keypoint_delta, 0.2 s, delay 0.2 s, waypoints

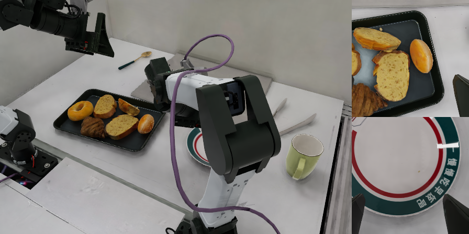R 74 568 618, 55 63 54, 82 -32 -47, 69. L -213 410 755, 59 54 59, 79 -24 -57, 86. Camera 709, 0 66 75, 100 0 0

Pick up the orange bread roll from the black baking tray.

R492515468517498490495462538 L502502500
